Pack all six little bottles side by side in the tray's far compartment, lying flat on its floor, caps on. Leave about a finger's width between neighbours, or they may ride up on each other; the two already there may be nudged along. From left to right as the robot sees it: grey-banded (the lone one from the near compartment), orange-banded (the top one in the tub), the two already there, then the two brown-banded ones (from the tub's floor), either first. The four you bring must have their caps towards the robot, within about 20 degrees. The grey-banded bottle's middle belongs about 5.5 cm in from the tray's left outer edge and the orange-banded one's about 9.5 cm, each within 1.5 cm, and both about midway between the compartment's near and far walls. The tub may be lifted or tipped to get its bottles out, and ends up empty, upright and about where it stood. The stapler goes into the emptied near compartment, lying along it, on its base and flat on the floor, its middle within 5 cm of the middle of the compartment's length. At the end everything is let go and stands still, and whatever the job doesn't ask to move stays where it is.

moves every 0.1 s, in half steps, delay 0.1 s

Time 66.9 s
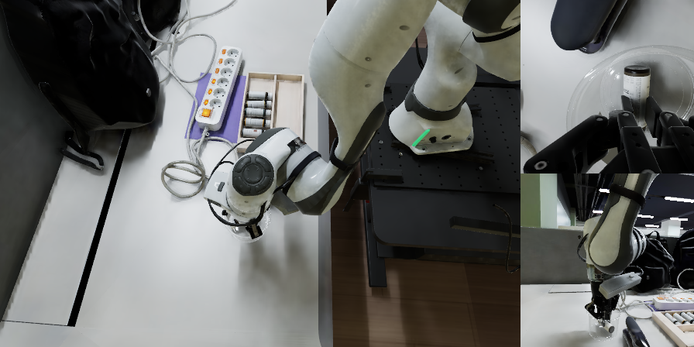C563 R489709327491599514540516410018e560557357

R520378499492550500490
R523380500492556500490
R527392507491558498490
R531402515491558498490
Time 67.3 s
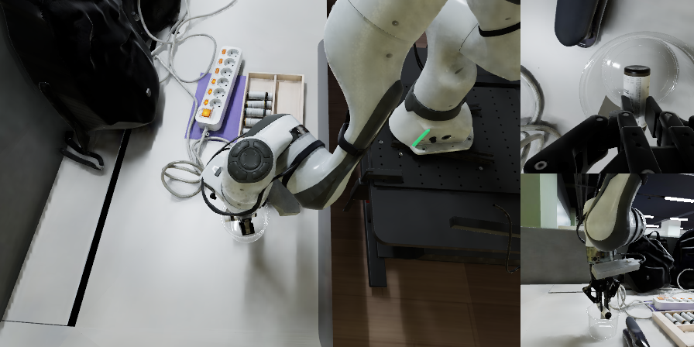C563 R488696326491599513518514403018e565550361

R533424531491558496490
R535440547491558496490
R537456561493560496490
R537466571493560496490
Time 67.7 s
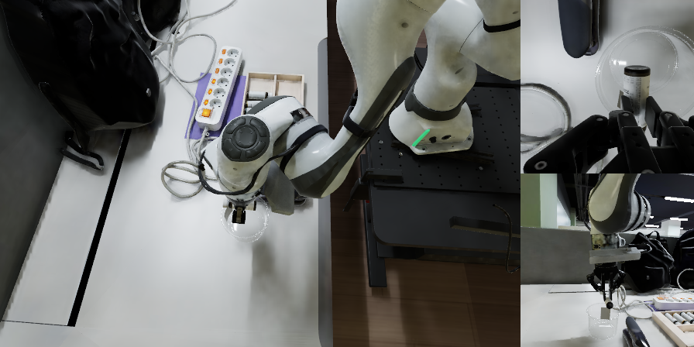C563 R488688330493599512490511401018e570546365

R538472573491558496490
R538472573491558496490
R535472571489558497490
R533472570489558497490
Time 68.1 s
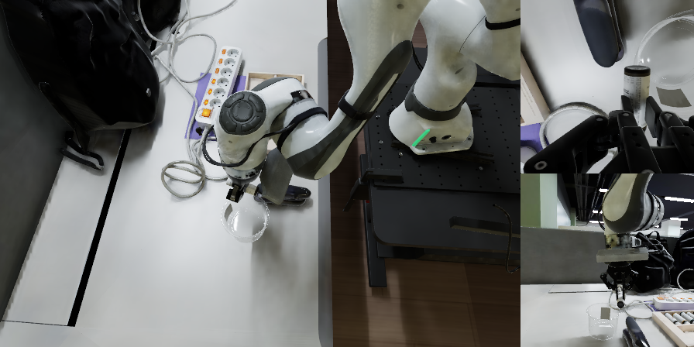C563 R489688342496599513462510408018e571544369

R530472569489558499490
R528474569489558499490
R530474567489560499490
R529476565487560499490
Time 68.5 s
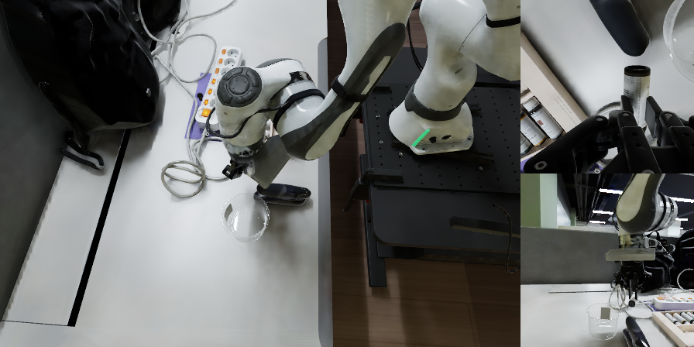C563 R490688354499599513437509423018e572542372

R529476565488560501490
R527476563490558501490
R527476563490558501490
R526476561490558501490
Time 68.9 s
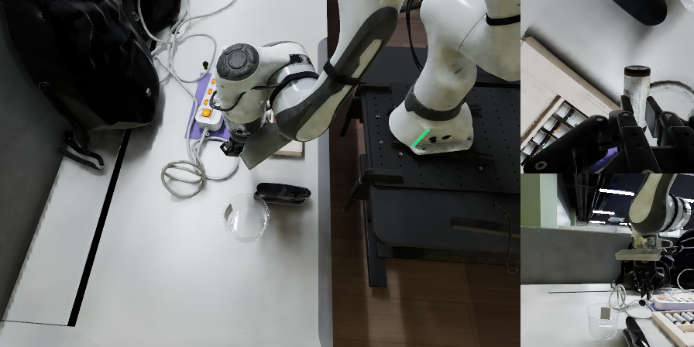C563 R491688366502599512418508444018e573541376

R526478559490558501490
R526478559490560501490
R526478559490560501490
R525480557489560499490
